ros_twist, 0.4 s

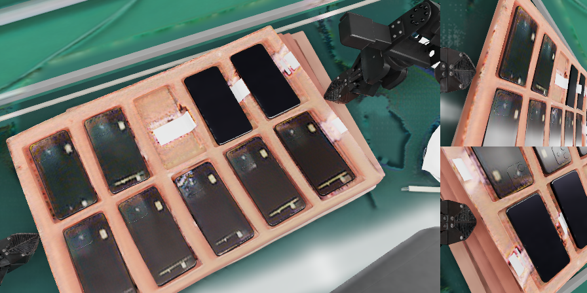R 422 -326 101, 20 38 -90, 88 -47 0, 0. L 410 288 94, 27 -71 -65, -94 -35 0, 0. Camera 152 56 839, 34 -17 -93, -45 -89 0

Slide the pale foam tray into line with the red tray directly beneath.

right_twist: {linear: {x: 0.003, y: -0.014, z: -0.019}, angular: {x: -0.05, y: 0.03, z: 0.03}}
right_gripper: {position: 0.000}
left_twist: {linear: {x: 0.001, y: 0.009, z: -0.023}, angular: {x: -0.07, y: -0.04, z: 0.01}}
left_gripper: {position: 0.000}
